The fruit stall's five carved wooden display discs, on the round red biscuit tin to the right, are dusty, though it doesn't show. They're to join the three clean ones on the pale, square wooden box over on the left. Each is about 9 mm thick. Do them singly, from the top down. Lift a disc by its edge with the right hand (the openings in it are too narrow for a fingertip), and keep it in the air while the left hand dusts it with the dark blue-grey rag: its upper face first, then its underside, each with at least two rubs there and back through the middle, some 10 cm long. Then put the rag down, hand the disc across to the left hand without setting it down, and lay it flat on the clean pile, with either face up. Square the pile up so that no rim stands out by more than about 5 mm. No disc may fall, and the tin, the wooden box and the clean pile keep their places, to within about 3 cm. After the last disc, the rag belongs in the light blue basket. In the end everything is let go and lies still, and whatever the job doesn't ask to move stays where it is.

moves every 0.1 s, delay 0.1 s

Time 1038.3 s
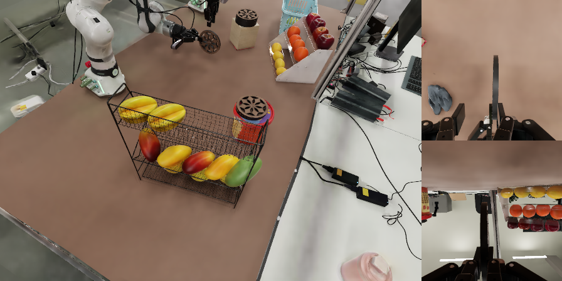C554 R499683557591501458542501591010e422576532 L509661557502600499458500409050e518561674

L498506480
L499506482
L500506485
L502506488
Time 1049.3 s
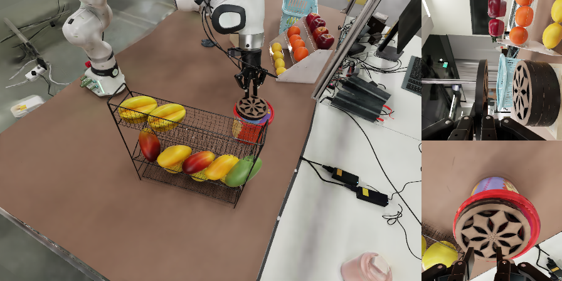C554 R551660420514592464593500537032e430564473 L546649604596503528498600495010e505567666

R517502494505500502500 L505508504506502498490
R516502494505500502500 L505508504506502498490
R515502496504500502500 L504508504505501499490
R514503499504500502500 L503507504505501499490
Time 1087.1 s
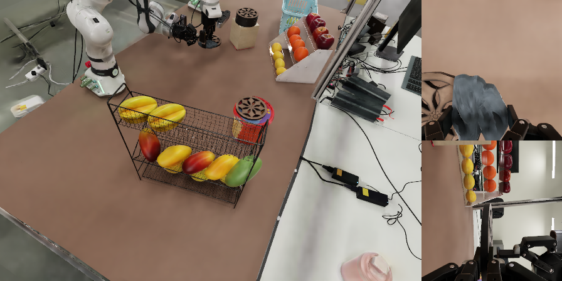C554 R499682557591500459501400500010e423576532 L505678536500600500459500409075e518583652

hold
L501514502
L501529504
L501531505
L506524518
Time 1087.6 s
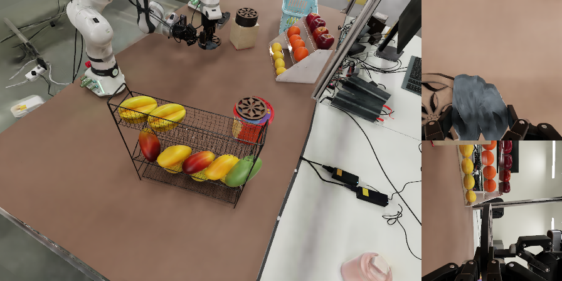C554 R499682557591500459501400500011e423576532 L505682536500600500458500409075e518583652

L512514531
R502496501 L518508543
R502493500 L523505555
R502492499 L524505563
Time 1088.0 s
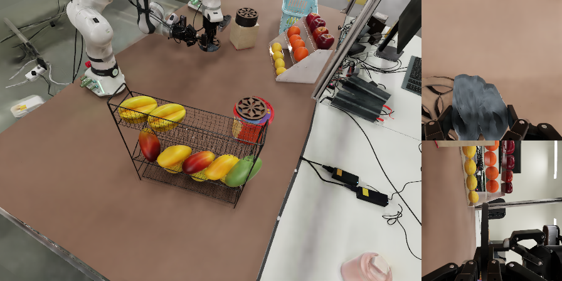C554 R499684558591502459502400500011e423577532 L509685540499600498459498409075e520579656

R501493498 L522506566
R500493497 L519506568
R500494497 L517506568
R500494497 L516506568
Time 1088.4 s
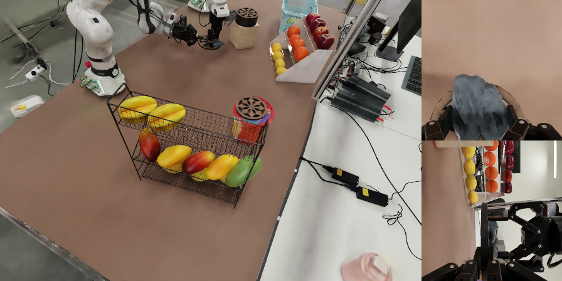C554 R499683558591501459501400500011e423577532 L517685554500600498459498409075e522570665

R500494498 L511506558
R500495498 L499506530
R500496498 L486506504
R499497498 L477508483
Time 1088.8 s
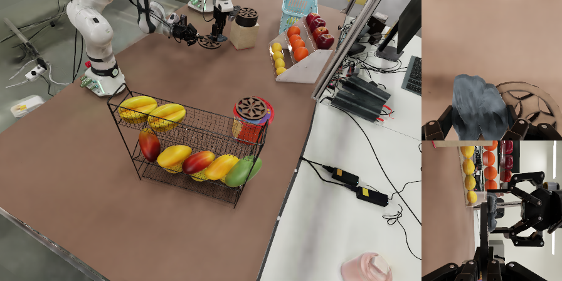C554 R499682558591501459501400500011e423577532 L521684562500600498459498409075e522565670

R499499499 L471510470
L469511459503500500490
R499501502 L470513454504499500490
R499501503 L473514450504499499490
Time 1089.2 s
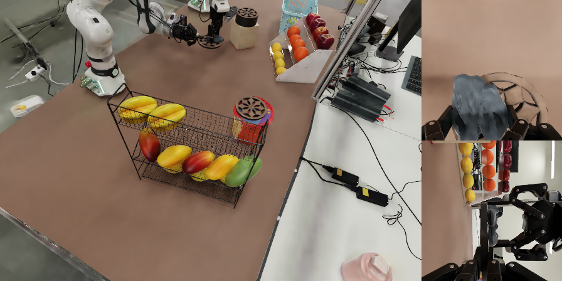C554 R499682556591500459500400501011e423576532 L513682554499600497457497410075e521569666

R499501504 L476515448503499498490
R499501504 L478515447503498498490
R499501504 L482515456503498498490
R500501504 L495516483503498498490
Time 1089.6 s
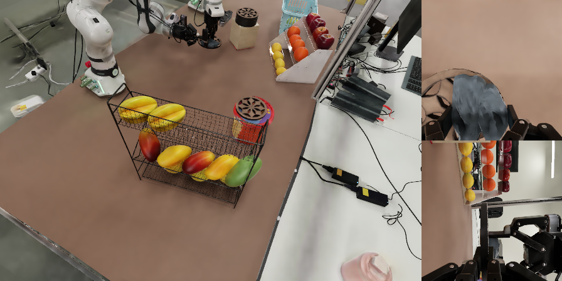C554 R499682556591500458500400501011e423576531 L506682541498600498457497410075e520576658

R499502504 L508516508503498498490
R500501503 L518515529503498497490
R500500502 L523513542503498497490
L526511553502498497490
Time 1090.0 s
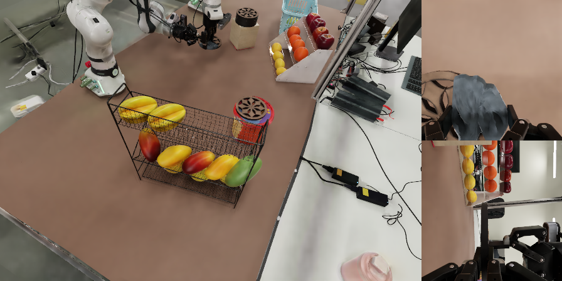C554 R499682558591502459501400499011e423576532 L508684542498600498458497409075e520577657

R499498497 L526511560502499498490
R500499495 L524511566503500498490
R500498495 L521511568503500499490
R500499494 L518510569503501499490
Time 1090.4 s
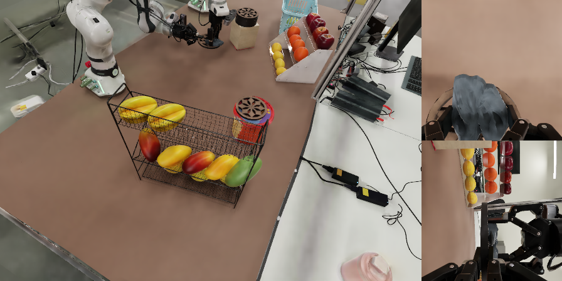C554 R499682559591502460501400499011e423576532 L517684553500600497459498409075e522570665

R500499494 L512510560503501500490
R501499495 L499510533503501500490
R501499496 L486510506503501500490
R501500497 L477511484503501500490
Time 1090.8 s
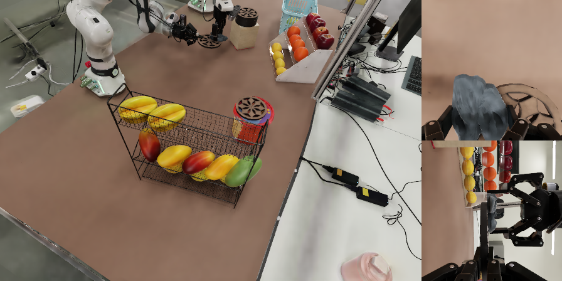C554 R499682558591500459500400501011e423576532 L521683562500600497459498409075e522565671

R501501498 L471512471503501500490
R502502501 L468513461504500500490
R501502504 L470514455504500500490
R500502506 L473514451504499499490
